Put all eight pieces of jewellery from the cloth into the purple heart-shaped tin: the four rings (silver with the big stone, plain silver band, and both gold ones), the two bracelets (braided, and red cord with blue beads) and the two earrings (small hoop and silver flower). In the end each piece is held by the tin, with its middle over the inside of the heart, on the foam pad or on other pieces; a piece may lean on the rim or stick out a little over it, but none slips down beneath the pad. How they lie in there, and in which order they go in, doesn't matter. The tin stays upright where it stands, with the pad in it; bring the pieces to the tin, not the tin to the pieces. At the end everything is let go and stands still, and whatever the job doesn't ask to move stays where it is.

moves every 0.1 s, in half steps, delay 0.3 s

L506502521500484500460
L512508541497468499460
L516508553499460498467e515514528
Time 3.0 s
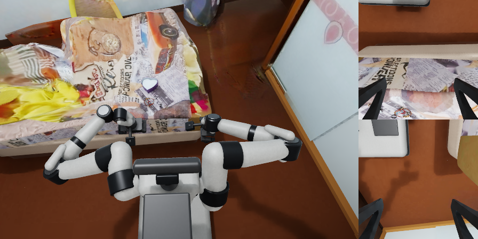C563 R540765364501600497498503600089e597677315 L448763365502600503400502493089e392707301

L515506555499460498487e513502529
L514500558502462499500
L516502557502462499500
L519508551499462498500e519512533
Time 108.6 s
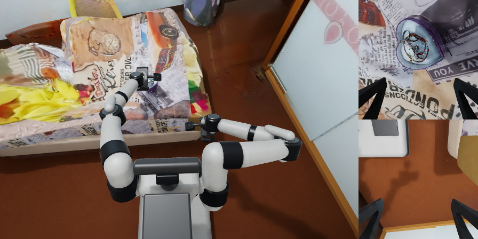C563 R540765364501600497498503600089e597677315 L452768451498592539503539408089e441688349

L495498498
hold
hold
hold
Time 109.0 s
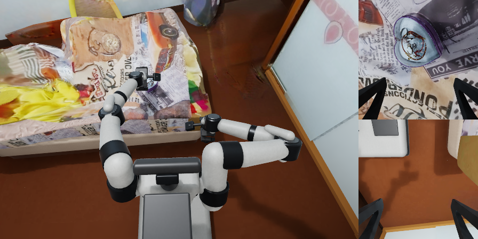C563 R540765364501600497498503600089e597677315 L451767450498592538503538408089e440687349

hold
hold
hold
hold
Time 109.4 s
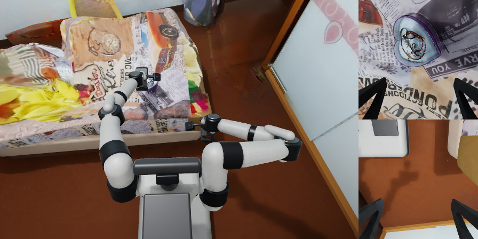C563 R540765364501600497498503600089e597677315 L451767450498593538503538408089e440687349

hold
hold
hold
hold
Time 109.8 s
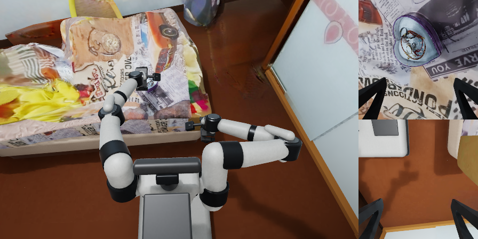C563 R540765364501600497498503600089e597677315 L451767450498593538503538407089e440687349

hold
hold
hold
hold
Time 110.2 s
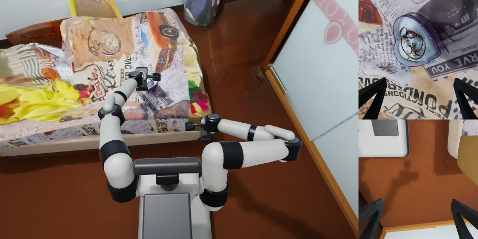C563 R540765364501600497498503600089e597677315 L451767450498593538503538407089e440687349

hold
hold
hold
hold
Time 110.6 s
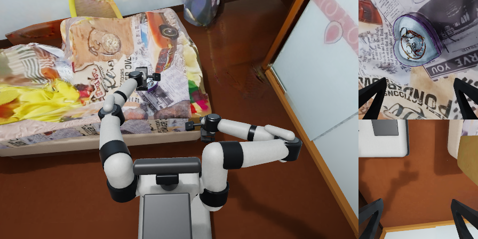C563 R540765364501600497498503600089e597677315 L451767450498593538503538407089e440687349

done
